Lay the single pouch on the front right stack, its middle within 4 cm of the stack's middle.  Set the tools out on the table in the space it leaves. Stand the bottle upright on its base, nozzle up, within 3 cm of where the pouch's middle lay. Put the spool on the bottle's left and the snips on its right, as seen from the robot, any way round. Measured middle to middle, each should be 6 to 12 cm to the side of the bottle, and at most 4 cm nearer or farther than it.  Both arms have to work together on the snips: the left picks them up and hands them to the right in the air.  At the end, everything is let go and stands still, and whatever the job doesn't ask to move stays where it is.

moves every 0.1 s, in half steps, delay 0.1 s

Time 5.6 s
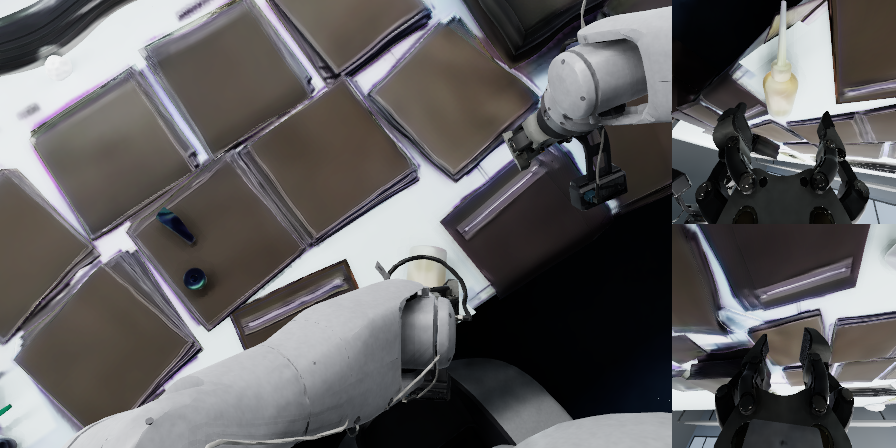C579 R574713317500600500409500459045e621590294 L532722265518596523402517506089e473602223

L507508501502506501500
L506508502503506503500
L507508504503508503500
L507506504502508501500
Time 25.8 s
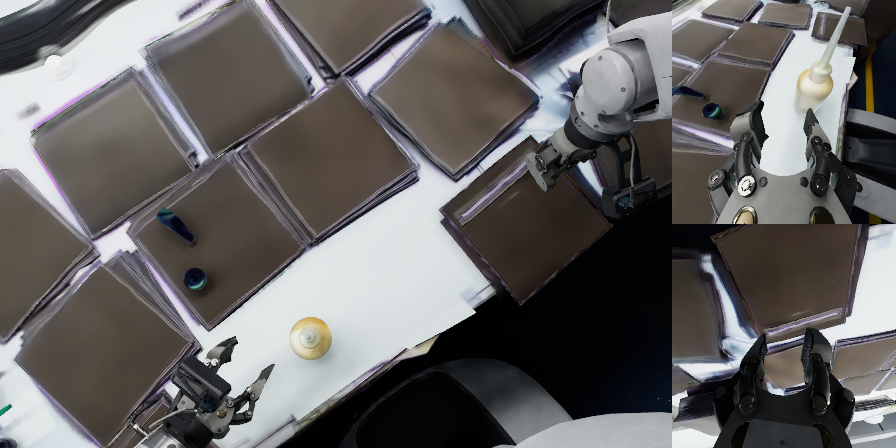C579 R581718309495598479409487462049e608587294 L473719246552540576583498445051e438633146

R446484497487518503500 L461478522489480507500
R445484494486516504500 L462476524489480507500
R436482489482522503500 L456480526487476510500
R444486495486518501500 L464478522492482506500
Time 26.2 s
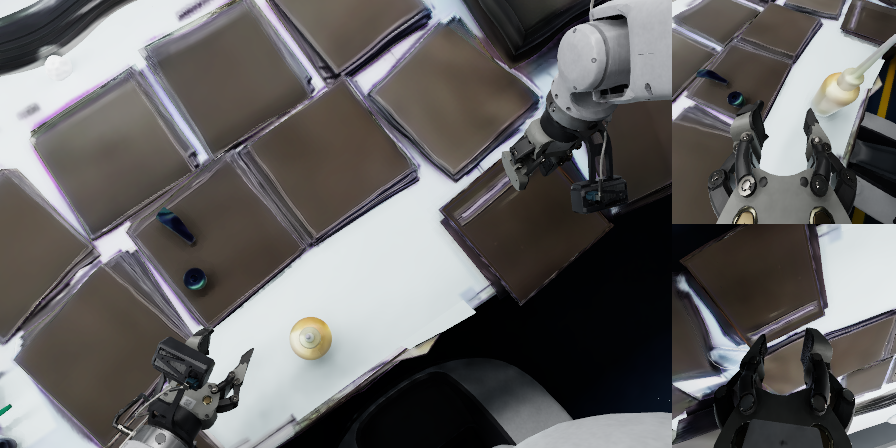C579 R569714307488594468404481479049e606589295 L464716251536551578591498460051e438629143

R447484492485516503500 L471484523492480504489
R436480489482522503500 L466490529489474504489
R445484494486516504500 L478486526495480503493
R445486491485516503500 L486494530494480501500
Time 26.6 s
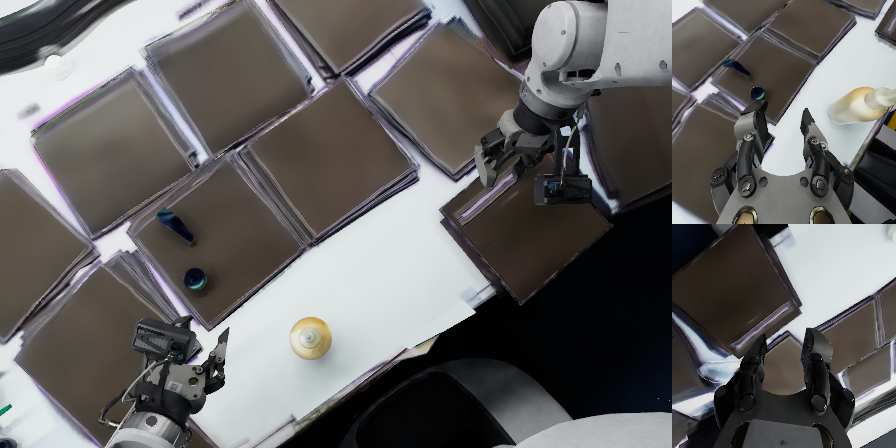C579 R558711305482590460403477493049e604592297 L457714256522557579597499475041e437628144

R435484488480522502500 L486502533491474498500
R445486491485516503500 L493498531496480499500
R445490491485518503500 L493500531494480498500e502520517
R433490487482524503500 L486504535491472498500e501526524
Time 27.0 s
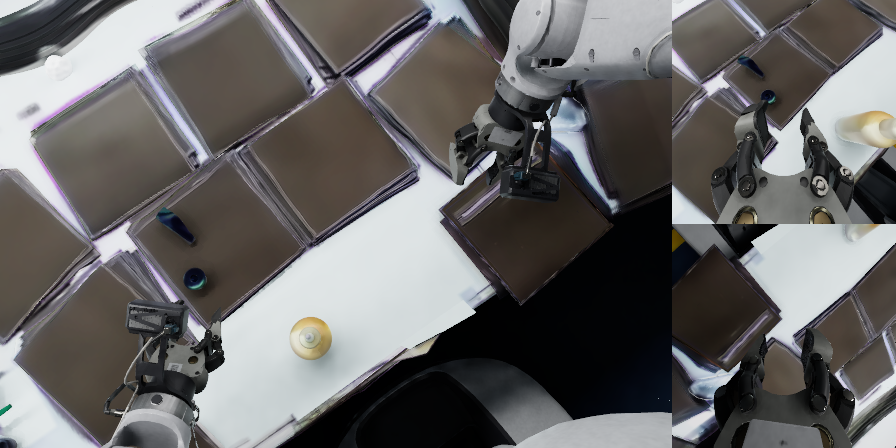C579 R547707304474584452403477512049e601595298 L454715261508562578600497492041e437630147

R445494488486516501500 L496502530495478496500
R446500490485516503500 L499502530495480496500
R432502488482522503500e488540511 L488506534491472498500
R445504488485516503500 L493502531496480499500
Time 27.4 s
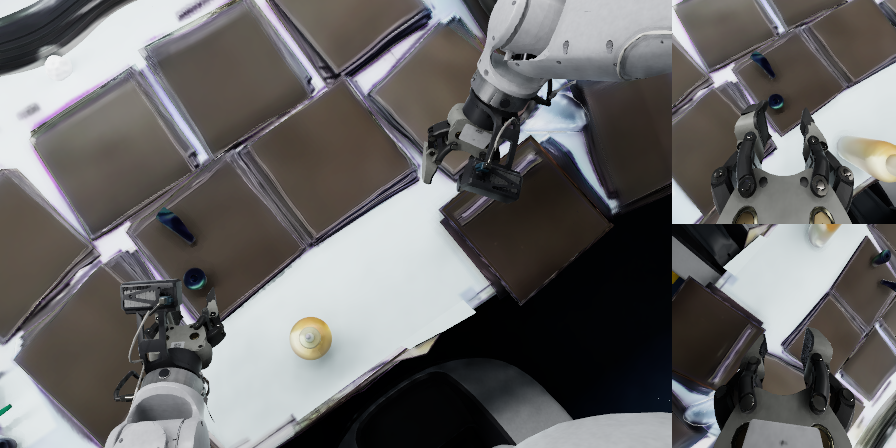C579 R535706302465577447407478529049e598600299 L451717268494566575599496512041e437634153

R443504487483518504500 L493502531497480497500
R435506488480524502500 L485508534493472496500
R446508487485516503500 L495504532494480498500
R443508487485516503500 L492502532494478498500
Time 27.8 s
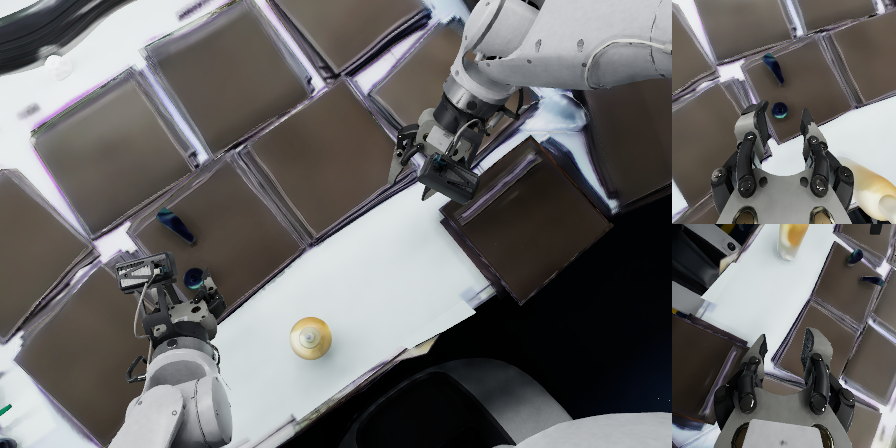C579 R524707300456570444412480543049e595607300 L450718274484569570596495528041e438638161

R433506487480522502500 L483504533491470498500
R443506487485516503500 L493500533497480497500
R445508485485518503500 L493502533497480497500e515528538
R433508487482524503500 L483508533493470499500
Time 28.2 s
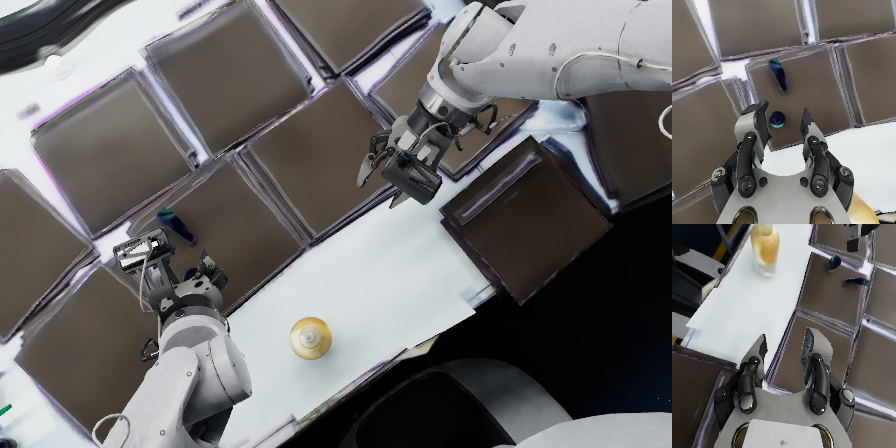C579 R512708298446562443421484559049e591613300 L446719279472573562589496545041e440642170

R446506484485516503500 L493506531494478498500
R446506484483516502500e488536498 L496512530495478496500
R438506488483520502500e487538497 L487516528494474498500
R445504485485518503500 L494514529494478498500
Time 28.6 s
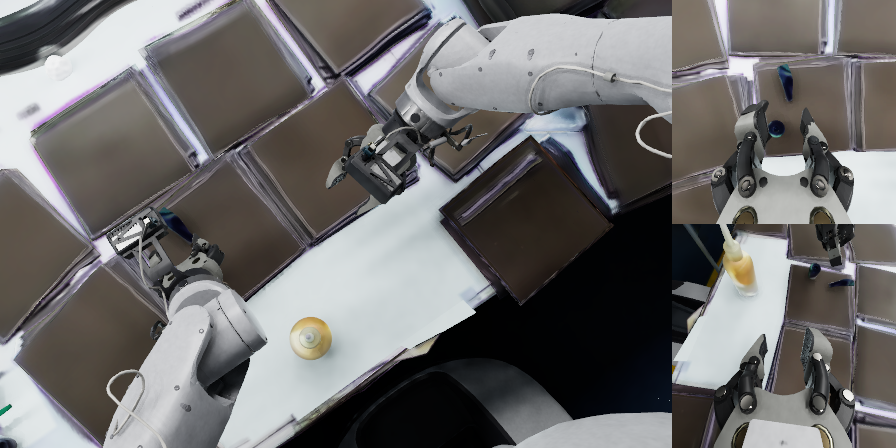C579 R500709297437554445430491571049e588619300 L445722285463577552579497561041e444646180

R456504487487512503500 L493512521496482499500
R462504489489510501500 L493508518497484500500
R466504490490510502500 L491504514496486502500e499422574
R474502491493508502500 L485500511495488506500e506438562
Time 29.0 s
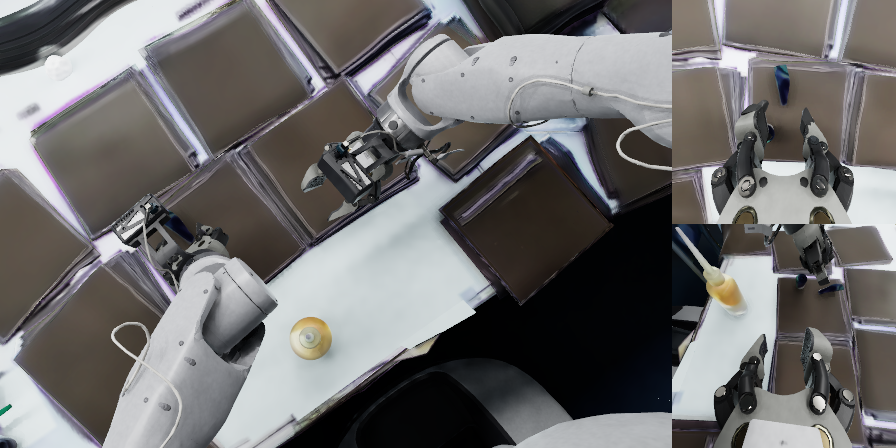C579 R492709295431549446437496578049e586624299 L446726287461580545572496570041e446643189

R479502493494506501500 L481496513498492506500
R481500495496504502500 L492502509499494502500
R482502493496504502500 L495504506499494502500
R484502494496504502500 L494500508499496502500
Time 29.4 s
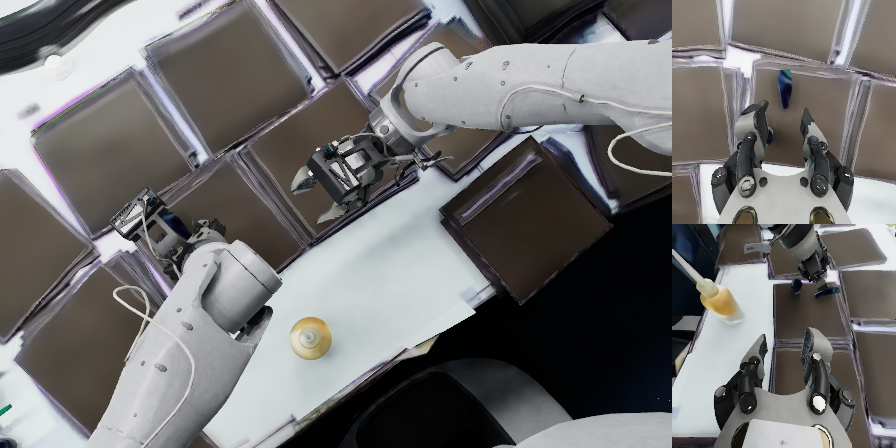C579 R489710295429547448440499580049e585625299 L444726289457580542568499573041e448637197

R484500494497504500500 L494500508499496502500
R484500494497504500500 L495502506500494500500
R487498494 L496500505
R494500495 L495498503
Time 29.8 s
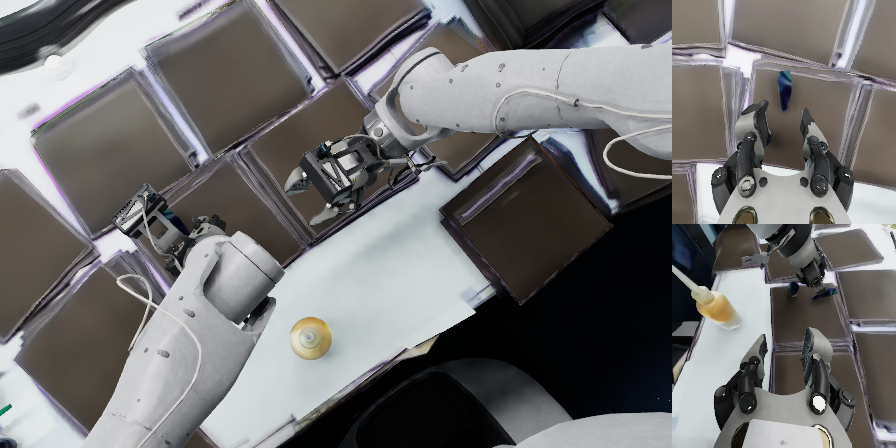C579 R487710294427546449442500582049e584626299 L443726290456580540566499575041e449636199

R497500497 L496498502e502488510
Le502488510
L496496505
hold
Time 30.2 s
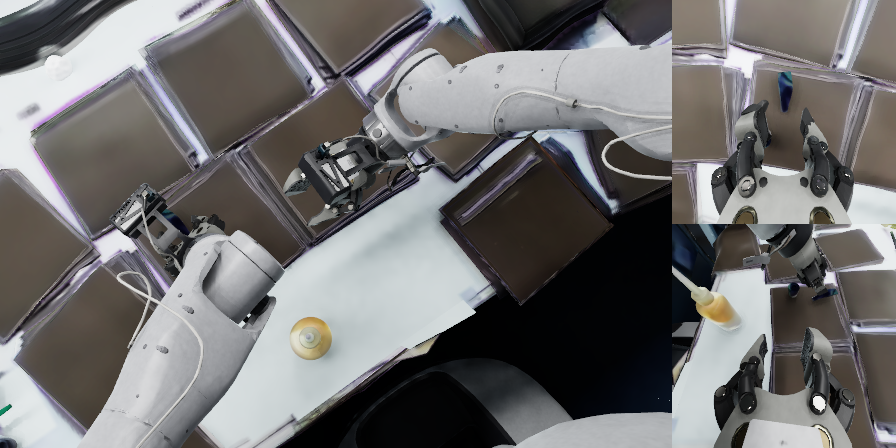C579 R487710294427546449442500582049e584626298 L443726290455580540566499575041e449635200

hold
hold
hold
hold
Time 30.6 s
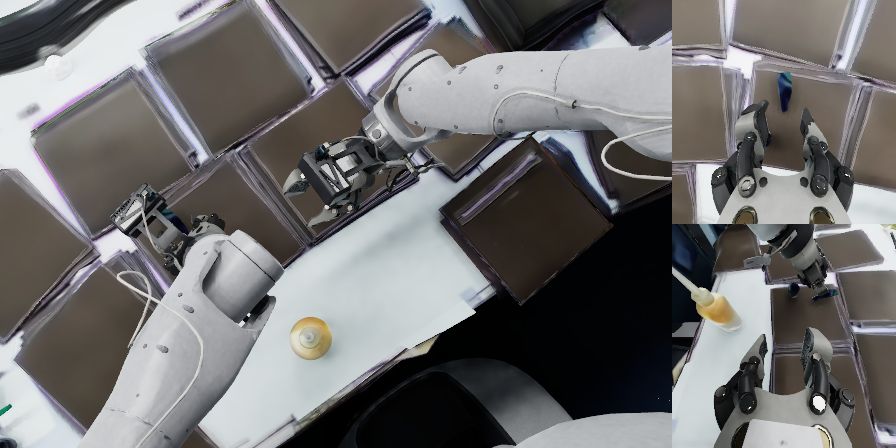C579 R487710294427546449442500582049e584627298 L443726290455580540566499575041e449634200

hold
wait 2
L497504500
L496508502
L495520503
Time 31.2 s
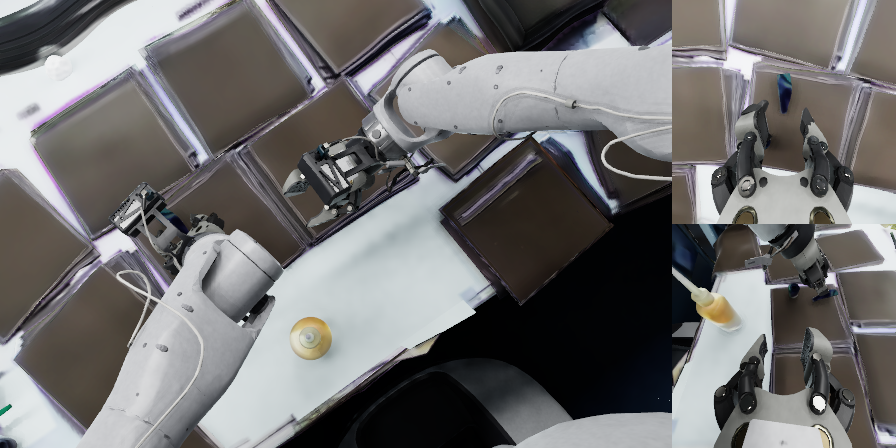C579 R487710294427546449442500582049e584627298 L442726291455580540566499575041e450634201

L495530506e516498521
L492542506497502500500e520500527
L484540510
L485538509
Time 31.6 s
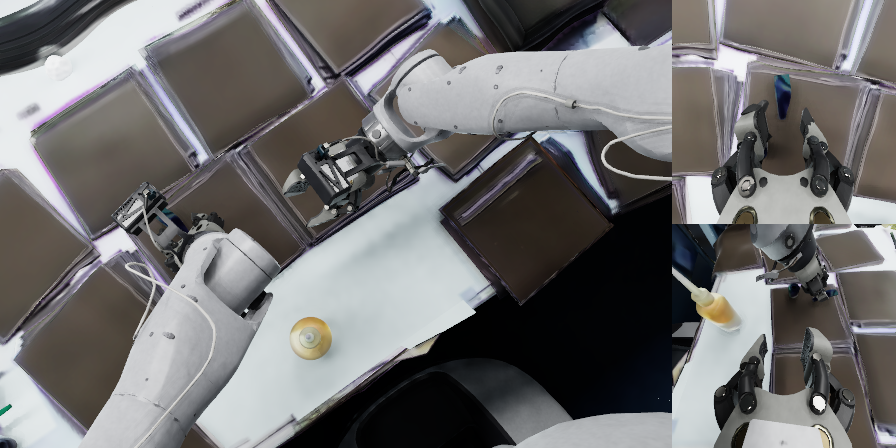C579 R487710294427546449442500582049e584627298 L440733293455580541566499575041e453635204

L489536504498502499500
L493526502
L493518499
L500510500499500502460
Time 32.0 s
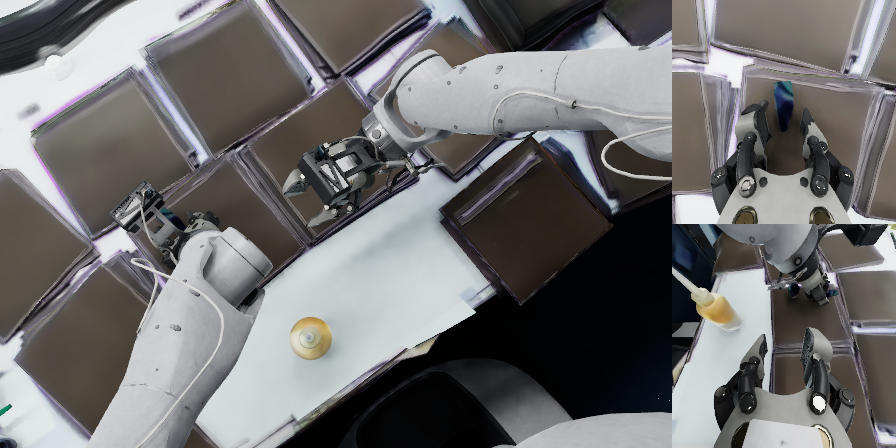C579 R487710294427546449442500582049e584627298 L439738294456580541567499574041e455638207

L501506498499500502460e505494507
L501504498500500500473e502492507
L498500499500500500490
L498500499500500500490
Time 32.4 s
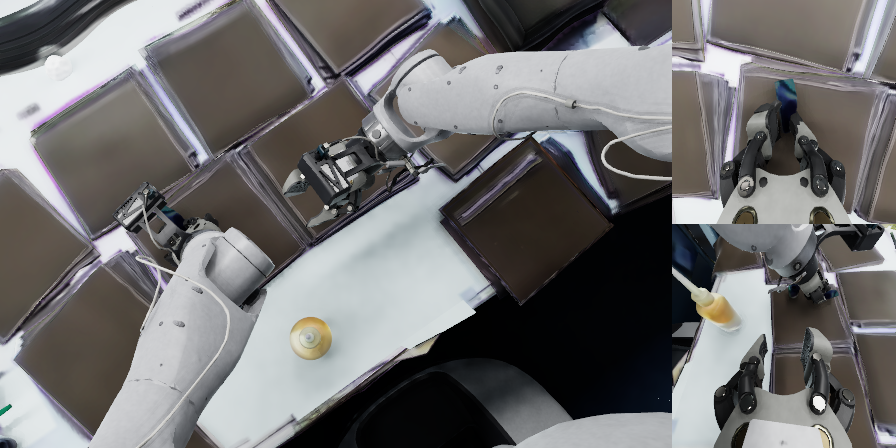C579 R487710294427546449442500582049e584627298 L439739294456580541567499574011e456637208

L501500498500500500490
L504498495
L505494494
L510478488
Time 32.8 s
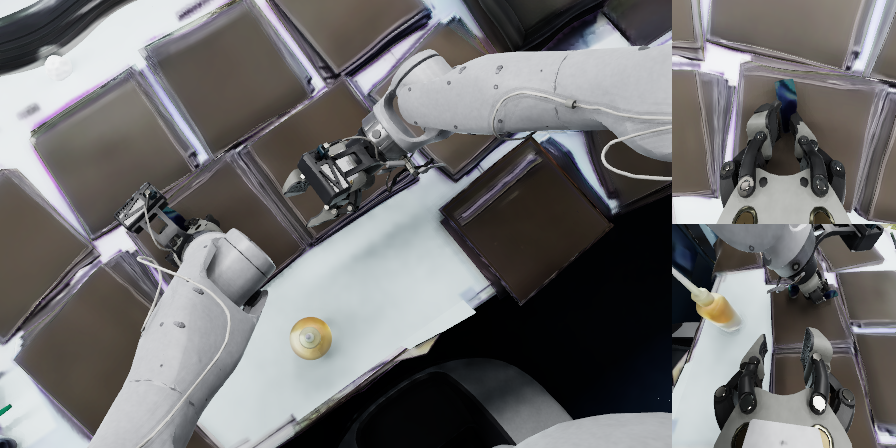C579 R487710294427546449442500582049e584627298 L440739294456580541567499574011e456637207

L516462484
L520452485
L520448485e478456489
L516458490e486458499
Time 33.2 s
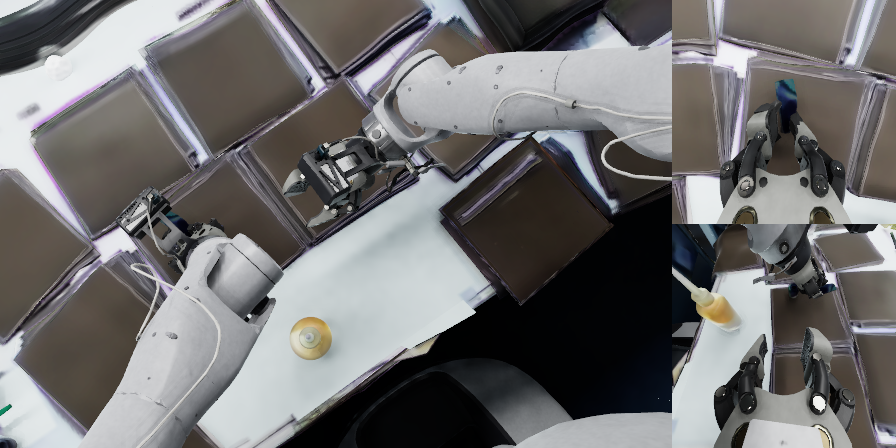C579 R487710294427546449442500582049e584627298 L444730290456580541567499575011e452632204

L506468492
L499486494
L497496497
hold
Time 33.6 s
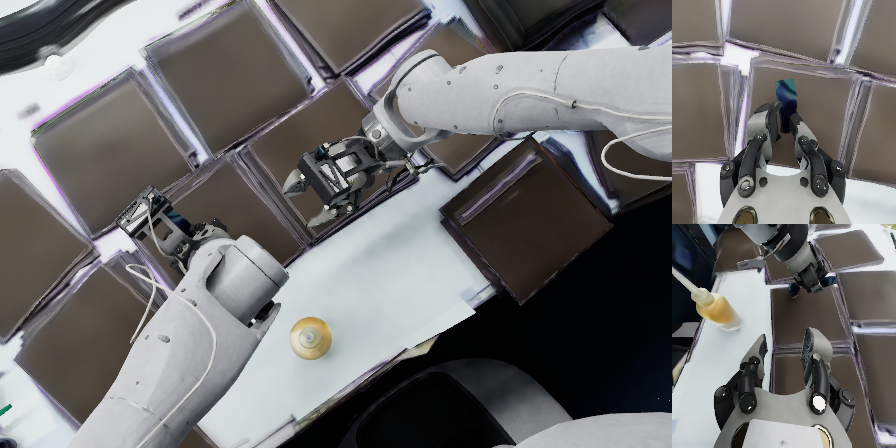C579 R487710294427546449442500582049e584627298 L445727289456580541567499574011e450628204

hold
L501498498500504500490
L504498498498510499490
L510496498498522499490
L511494499499530502490e493456502
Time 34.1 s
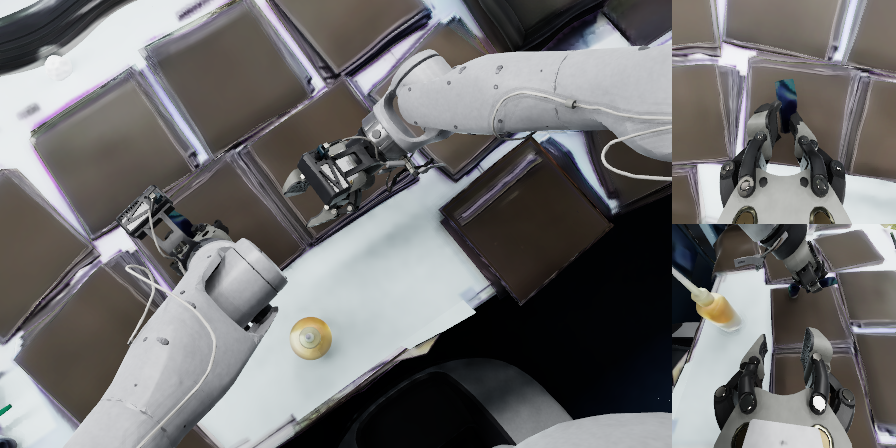C579 R487710294427546449442500582049e584627298 L446726290460580544573498568011e449625204

L514492496499534502490e494452501
L515488497500538503490
L517490496500538500490
L514492493499538502490
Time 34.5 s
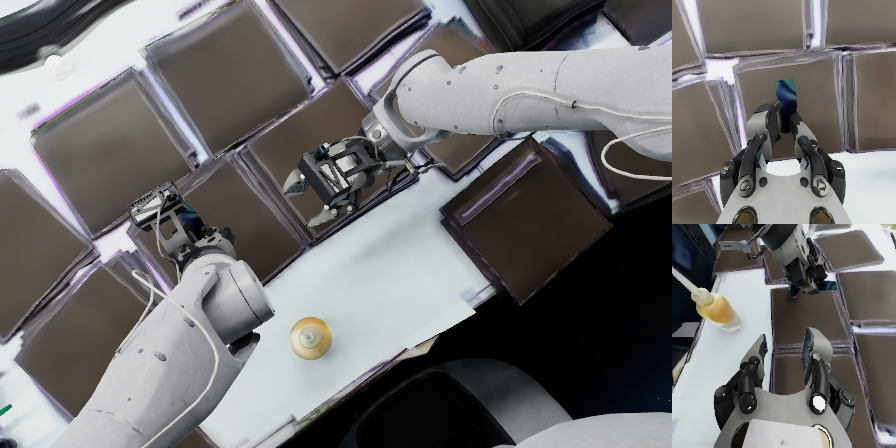C579 R487710294427546449442500582049e584627298 L451724289474580554589498546011e448617203

L512490495499538502490
L515492494499538502490
L514492496499538502490
L515492494500538500490e491486485
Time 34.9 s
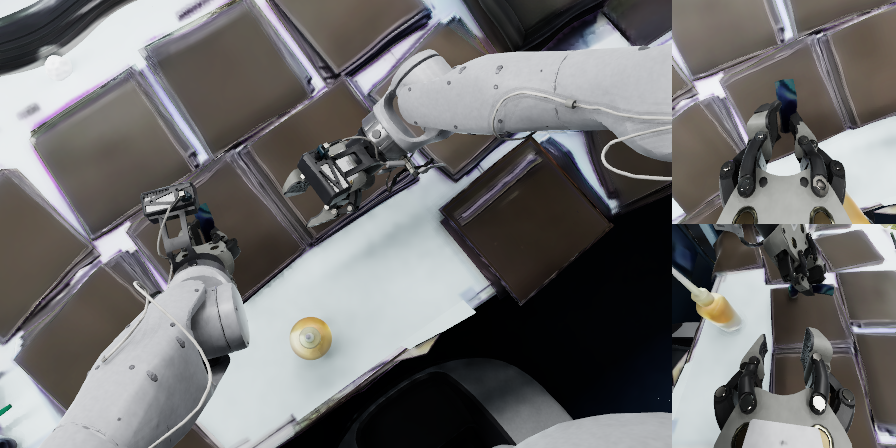C579 R487710294427546449442500582049e584627298 L455723289490580559598499519011e446611201

L512490495500536500490e490490484
L515492494500536500490
L515490497499538502490
L511492496499538502490
